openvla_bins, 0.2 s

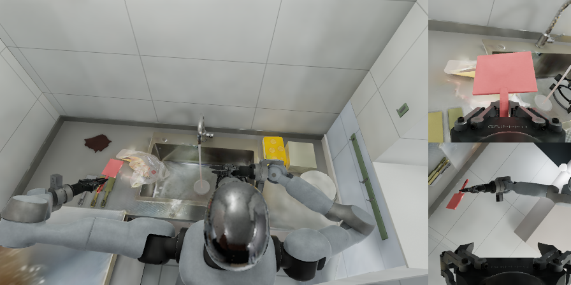R -16 116 1012, -99 -6 -13, 12 8 -99, 101. L -532 179 1159, 47 -17 87, 88 16 -45, 14. Camera 1443, 2 -57 -82

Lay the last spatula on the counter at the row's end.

128 128 128 128 128 128 255 107 132 136 126 116 127 0
